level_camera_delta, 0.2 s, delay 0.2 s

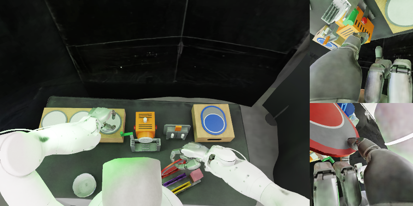R 103 996 235, -66 68 -30, 41 -1 -91, 4, tips -41 -88 192, -41 -98 191, -26 -78 97, -6 -80 91, 13 -87 80. L -179 983 425, 21 97 11, -16 -8 98, 29, tips -45 78 195, -45 115 195, -25 78 97, -4 81 92, 15 85 82. Camera 1220, 2 88 48, 100 -2 0

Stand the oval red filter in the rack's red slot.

R501511500502505501496t500500500 L500500500500500500502t500500500i500500500
